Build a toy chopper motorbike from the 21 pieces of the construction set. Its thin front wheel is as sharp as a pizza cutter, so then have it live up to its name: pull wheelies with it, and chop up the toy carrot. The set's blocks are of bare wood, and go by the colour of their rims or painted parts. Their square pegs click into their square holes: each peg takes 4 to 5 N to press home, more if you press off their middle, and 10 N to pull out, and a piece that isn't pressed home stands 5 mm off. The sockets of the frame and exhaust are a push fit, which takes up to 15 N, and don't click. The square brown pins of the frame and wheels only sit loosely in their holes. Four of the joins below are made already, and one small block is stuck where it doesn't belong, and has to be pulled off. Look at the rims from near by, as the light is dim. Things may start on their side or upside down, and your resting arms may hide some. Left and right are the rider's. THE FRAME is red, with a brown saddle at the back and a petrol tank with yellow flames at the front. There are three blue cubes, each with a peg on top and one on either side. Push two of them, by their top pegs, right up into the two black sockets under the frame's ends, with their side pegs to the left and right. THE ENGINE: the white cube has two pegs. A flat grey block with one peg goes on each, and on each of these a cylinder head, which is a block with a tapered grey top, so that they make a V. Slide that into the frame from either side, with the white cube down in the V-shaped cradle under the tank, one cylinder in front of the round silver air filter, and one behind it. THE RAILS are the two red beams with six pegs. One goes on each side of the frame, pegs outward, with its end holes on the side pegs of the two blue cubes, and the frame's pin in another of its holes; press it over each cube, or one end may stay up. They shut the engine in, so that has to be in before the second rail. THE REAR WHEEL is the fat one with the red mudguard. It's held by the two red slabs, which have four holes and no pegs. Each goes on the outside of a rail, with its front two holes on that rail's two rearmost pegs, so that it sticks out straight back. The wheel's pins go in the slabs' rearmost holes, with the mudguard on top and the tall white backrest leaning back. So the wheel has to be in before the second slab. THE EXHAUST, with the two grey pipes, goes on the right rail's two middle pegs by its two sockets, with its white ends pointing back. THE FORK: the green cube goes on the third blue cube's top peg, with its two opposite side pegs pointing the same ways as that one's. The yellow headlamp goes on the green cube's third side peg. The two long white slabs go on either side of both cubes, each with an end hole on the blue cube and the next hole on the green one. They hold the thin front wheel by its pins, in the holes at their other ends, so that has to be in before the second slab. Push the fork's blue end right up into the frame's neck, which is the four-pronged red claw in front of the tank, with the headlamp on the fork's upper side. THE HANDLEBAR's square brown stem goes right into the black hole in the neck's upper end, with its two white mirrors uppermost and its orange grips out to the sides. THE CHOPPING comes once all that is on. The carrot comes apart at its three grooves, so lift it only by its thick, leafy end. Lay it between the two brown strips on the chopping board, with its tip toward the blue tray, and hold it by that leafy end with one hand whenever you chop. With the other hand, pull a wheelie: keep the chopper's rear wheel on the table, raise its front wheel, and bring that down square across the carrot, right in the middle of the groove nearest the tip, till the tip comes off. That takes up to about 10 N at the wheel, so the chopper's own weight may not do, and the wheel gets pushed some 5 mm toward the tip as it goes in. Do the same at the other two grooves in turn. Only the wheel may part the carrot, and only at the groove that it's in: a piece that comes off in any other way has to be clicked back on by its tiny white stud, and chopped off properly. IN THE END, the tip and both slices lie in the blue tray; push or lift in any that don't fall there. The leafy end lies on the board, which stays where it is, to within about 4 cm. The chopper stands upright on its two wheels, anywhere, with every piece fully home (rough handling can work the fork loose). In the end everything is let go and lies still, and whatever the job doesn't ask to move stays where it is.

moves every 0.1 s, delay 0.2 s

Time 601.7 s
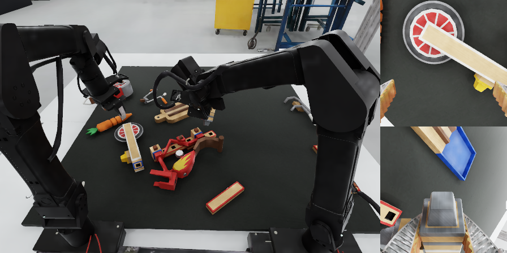C541 R508604394506569572513428568030 L438602384512598517580501440089

R481499461487466470490
R482507461486465469490
R483513461485465468490
R485517461485464468490
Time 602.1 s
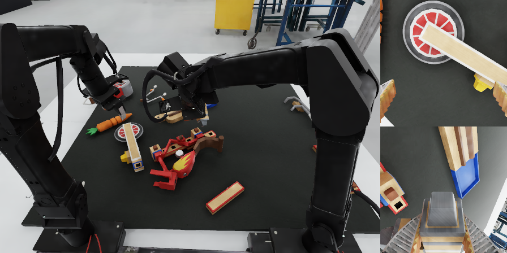C541 R499601386500574567473436572030 L438602384512598517580501440089

R485516460486464469490
R485516460486463470490
R485517461486463470490
R486519461486464471490
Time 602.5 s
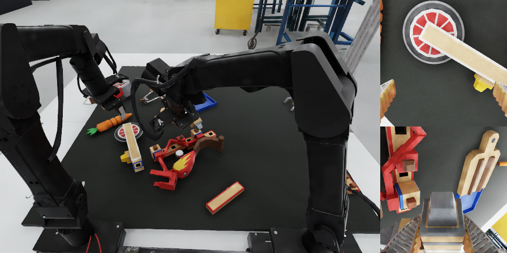C541 R491605377499582558435456561030 L438602384512598517580501440089

R489521461487464471490
R495523465488470475490
R499523470490476479490
R504522478492484485490
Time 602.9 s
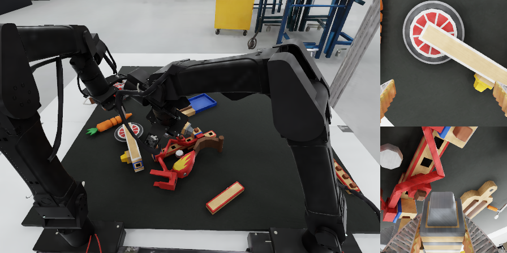C541 R482611369499587550410478538031 L438602384512598517580501440089

R507520484494490489490
R508516486496494492490
R509514487497496493490
R510514487497497493490
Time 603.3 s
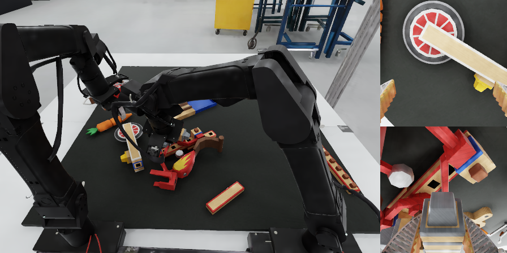C541 R481616367501589546405486527031 L438602384512598517580501440089

R510512487497498494490
R509511487497498494490
R509510487497499494490
R509509487497499494490
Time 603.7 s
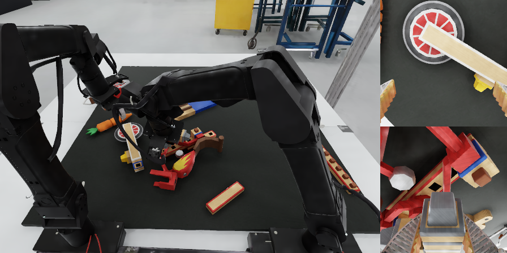C541 R482617367501589546404487527031 L438602384512598517580501440089

R509509487497499494490
R509509488497499494490
R509509488497499494490
R509508489497499495490
R510507491497499495490
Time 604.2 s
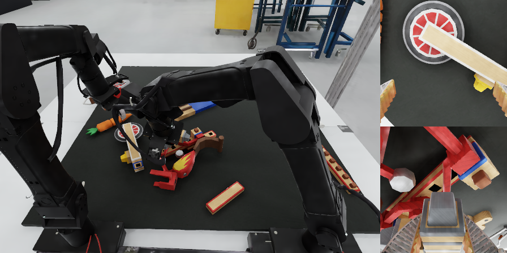C541 R481617366501589546404487526031 L438602384512598517580501440089

R510507491497499495490
R509506491497499496490
R509506491497499496490
R509506491497499496490
R508505492498499496490
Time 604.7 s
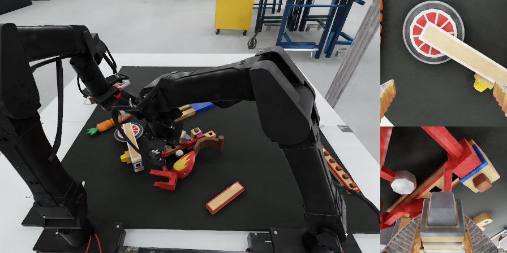C541 R481618366501589546404488526031 L438602384512598517580501440089

R508505492498499496490
R507503493498500496490
R506502494499500497490
R506501494499499497490
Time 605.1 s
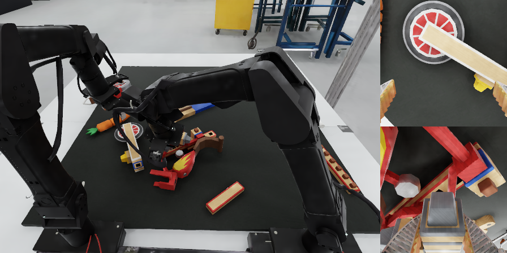C541 R482619365502589545404489526031 L438602384512598517580501440089

R506501494499499497490
R506501494499500497490
R505501494499500497490
R505501494499500497490
R506501494499500497490
R506501494499500497490
R506501494499500497490
R506501495499500497490
R506501495499500497490
R506501495499500497490
R506501495499500497490
R506501495499500497490
R506501496499500497490
R506500497
R504499499
R503499500
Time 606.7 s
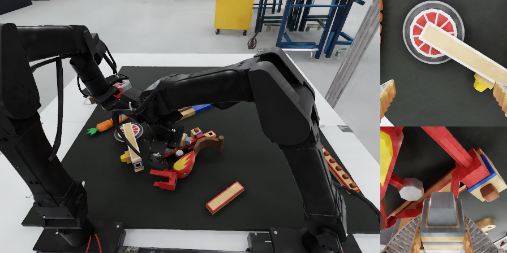C541 R483619364503590544404491525031 L438602384512598517580501440089

R503499500
R503499500
R503499500
R502498500
R502498500
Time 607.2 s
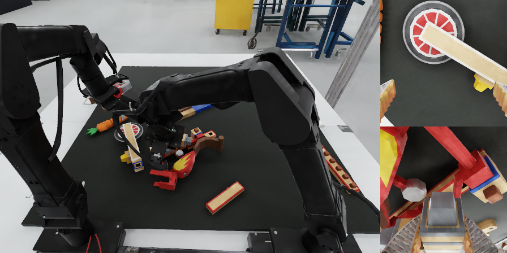C541 R483620364504590544404492525031 L438602384512598517580501440089

R502498501
R502501501500501499490
R501504501499501497490
R501507502499502496490
R500509502499502496490
R498507504499503497490
R497503505500503497490
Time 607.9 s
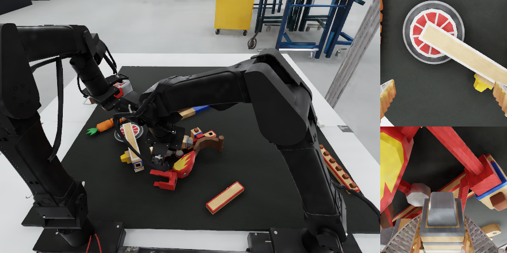C541 R484622363507590542403496525031 L438602384512598517580501440089

R496502506500503498490
R497500505501503498490
R499499504
R499496504
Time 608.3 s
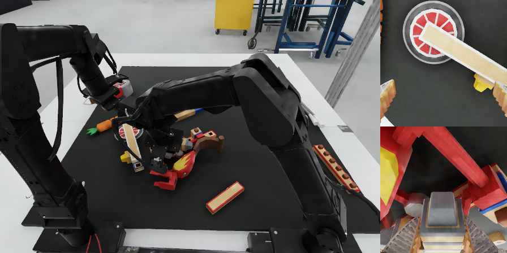C541 R483626364511591540404500526031 L438602384512598517580501440089

R499496504
R499495504
R499496504
R499496504
R499495504
R499495504
R499496504
R499495504
R499495504
R499496504
R499496504
R499495504
R499495504
R499496504
R499496504
R499496504
R499495504
R499495504
R499496504
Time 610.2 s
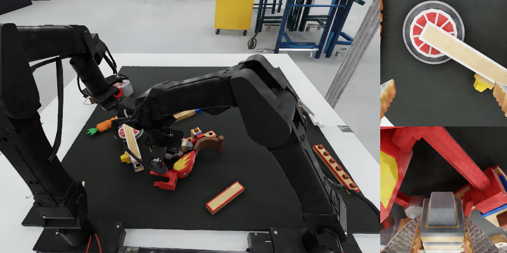C541 R483626363511591540404500527031 L438602384512598517580501440089

R499497504
R499497504
R499497504
R499497504
R499497504
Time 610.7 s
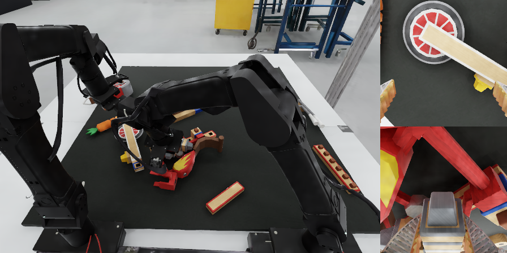C541 R483625364512591540404500528031 L438602384512598517580501440089

R499497503
R499498503
R499498503
R499498503
R499498503
R499498503
R499498503
R499498503
R498499503
R499499502
hold
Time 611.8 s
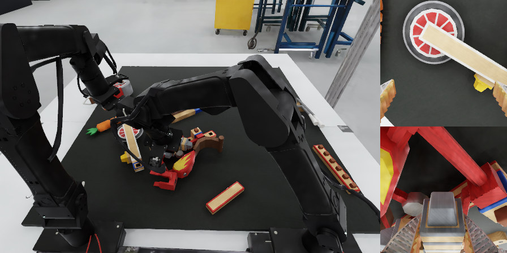C541 R483625364512591541404500528031 L438602384512598517580501440089

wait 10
R500502500
R500503501
R500504501
R500505501
R500507501
R500508502
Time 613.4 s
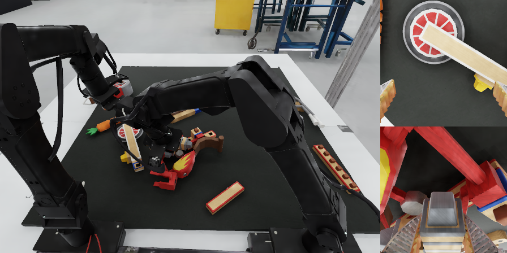C541 R483625365512590541404500528031 L438602384512598517580501440089

R500511502
R499512502
R499514502
R500515502
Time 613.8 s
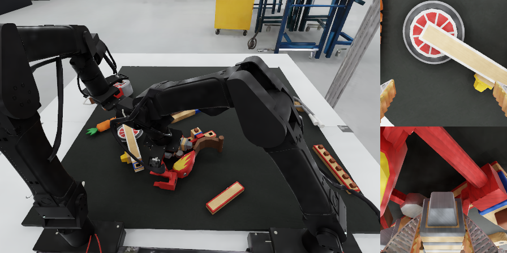C541 R483626365513590541404501528031 L438602384512598517580501440089

R501514501
R500513501
R500512500
R500512500
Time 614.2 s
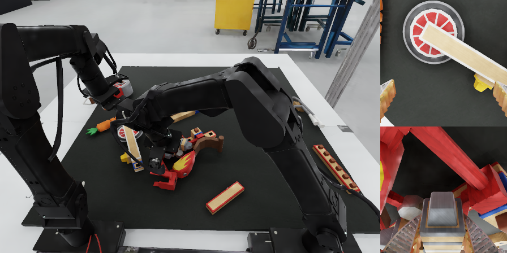C541 R483627365513590542404501528031 L438602384512598517580501440089

R500512500
R500512500
R500512500
R500510500
R500505500
hold
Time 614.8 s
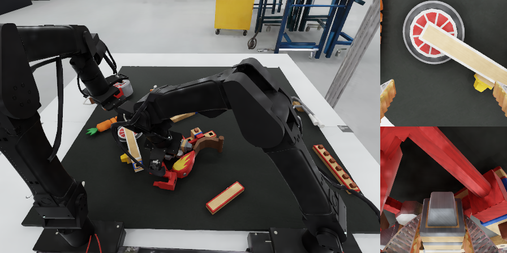C541 R483629365513590542404500528031 L438602384512598517580501440089

R500500500500500500490
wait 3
R500499501
R500499500
R500498500500500500514
R500499500500500500509
R500499500500500500508
R497500500
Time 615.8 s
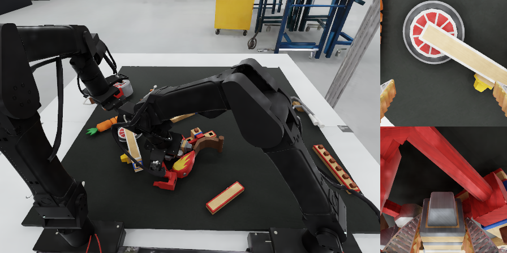C541 R484629365515589543404502528041 L438602384512598517580501440089

R498500499
hold
R499499499
R499499499
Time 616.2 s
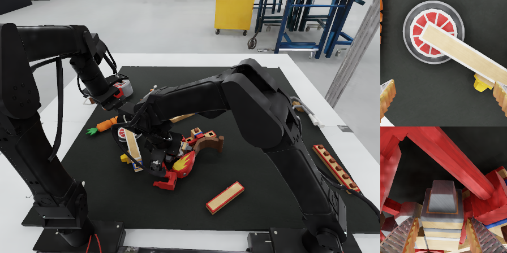C541 R483629366514589543404501529040 L438602384512598517580501440089

R499499499
R498494497
R498488495
R497475491
R496463487
R495451483
R497446480
R502456484
R506467488
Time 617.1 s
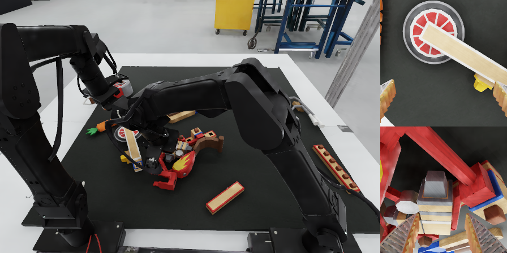C541 R480622363513589543404500528040 L438602384512598517580501440089

R509476492
R507477495
R504477496
R502478497500500503500
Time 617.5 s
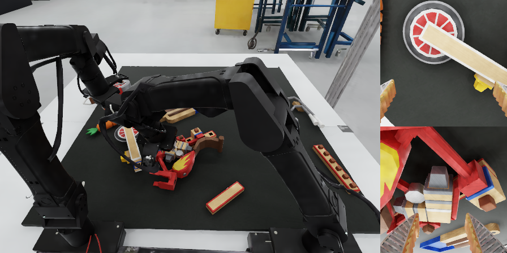C541 R481619361515590542404503528040 L438602384512598517580501440089

R500480498500500503500
R500481498501500504500
R499481498501500504500
R499482498501500504500
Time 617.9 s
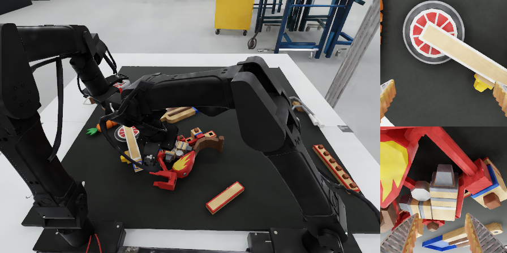C541 R481618361516590542404504528040 L438602384512598517580501440089

R500483498500500503500
R500484498500500503500
R499484498500500503500
R499484498500500503500
R499484498500500503500
R499484498500500503500
R499484498500500503500
R500486498501500503500
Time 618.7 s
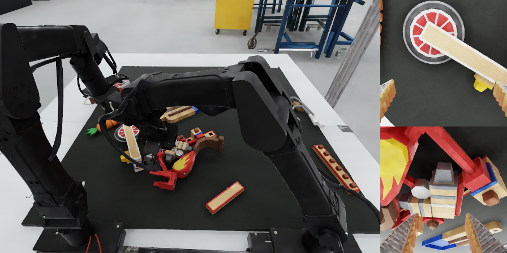C541 R481617361516590542404504528040 L438602384512598517580501440089

R500487498500500503500
R500488498
R500489498
R500490498
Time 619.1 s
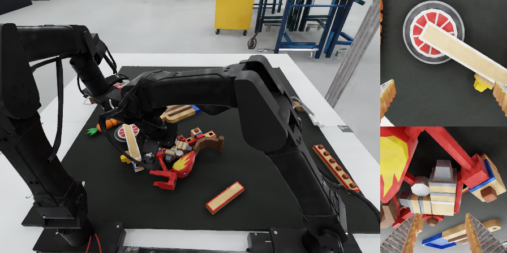C541 R481616361515590542404503528040 L438602384512598517580501440089

R500490498
R500490498
R500490498
R500491499
R500493499
R500497500
hold
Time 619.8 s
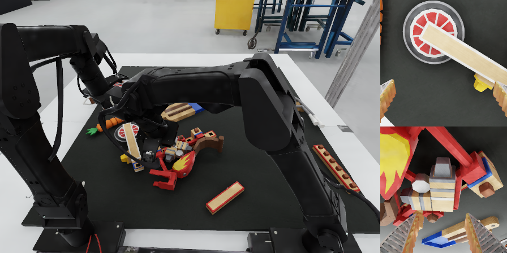C541 R481613360513590542404501528040 L438602384512598517580501440089

hold
R508498501500505501500
R516498503499509502500
R539497505498521505500
R560499506496531506500
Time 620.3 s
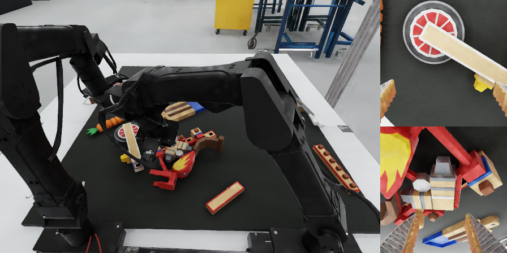C541 R481612360513590542405499530040 L438602384512598517580501440089

R577502510496541508505 L508502500499502500500
R581503511496546510505 L517503500499503501500
R581507508496548510505 L538507500498507501500
R578509507497549511500 L557512499497510502500
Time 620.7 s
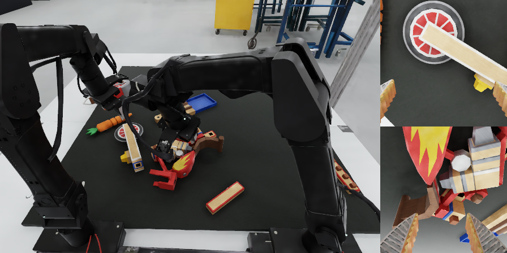C541 R500610362519592535418495557043 L439602384512598517580501440089

R577511506498550511500 L570515499496511503500
R577513506499550511500 L575515500496511504500
R575514508500550512505 L576513503498510505500
R573515509501549512505 L576512503500509505500
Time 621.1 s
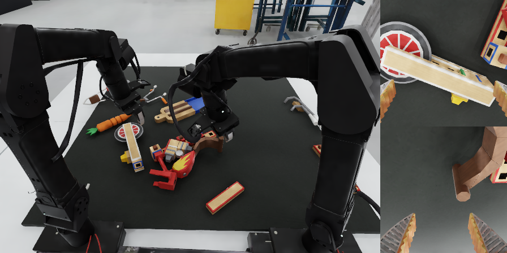C541 R532609365525595519463491593046 L460607381512599509569498428089

R572516509501548512500 L576512502501509505500
R571517509502547511500 L575512501501509505500
R571519510502547511500 L572512501501509505500
R570520510503547511500 L567512499500509506500
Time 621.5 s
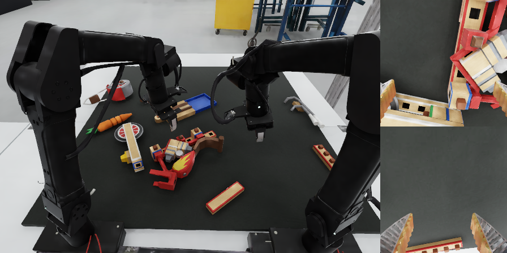C541 R559611367522597507517489598050 L487612381509599508557501418089

R571521511503547511500 L548510495499507506500
R571523511504546510500 L531509493498504506500
R571526512503546510500 L510505492498501506500
R570530514502545510500 L501502495498500505500
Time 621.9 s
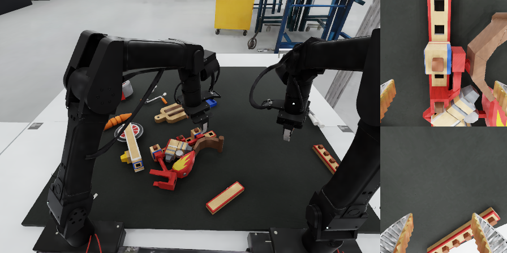C541 R585613368515599501565489575050 L507615381508599509548504412089

R568529517504544510500 L497502495498500505500
R566527519505542508500 L498502495498500504500
R551523516505532507500 L498503495498500504500
R537521514504524505500 L498504495498500504500
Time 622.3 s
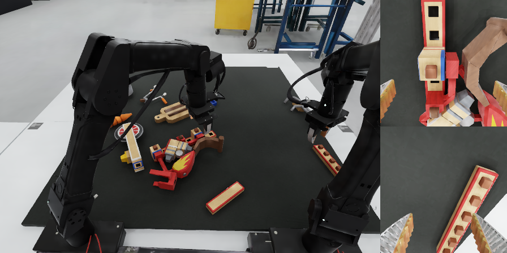C541 R606619368507600497591495540050 L508615381507599509548504412089

R518517511503514504500 L499503495498500504500
R509515510502507503500 L499504495498500503500
R505514509501504502500 L499503495498500503500
R505514508501502502500 L499503495498500503500
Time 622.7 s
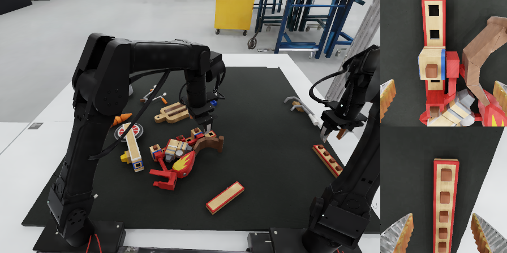C541 R617621370503600499599498517050 L508615381507599509548505412089

R505514507 L499503495498500503500
R505514507 L499503495498500503500
R505514507 L499503494498500503500
R505514507 L499503495498500503500
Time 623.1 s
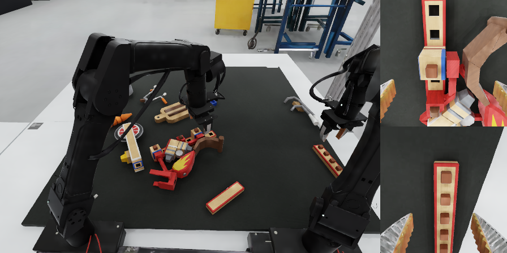C541 R617621371502600499599498516050 L508615381507599509548505412089

R505514507 L500503495499500503500
R505514507 L500503496
R505512505 L500502496
R504507504 L500502496
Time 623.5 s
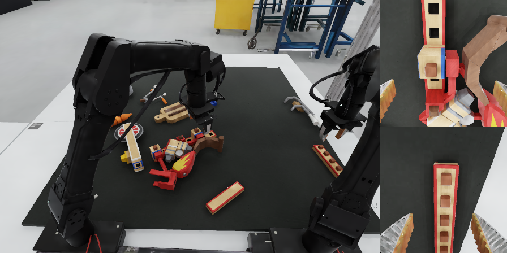C541 R617623371501600499599499516050 L507615381506599508548505413089

R503502502 L500502496
R501500502 L500502496
L500502496
L500502497
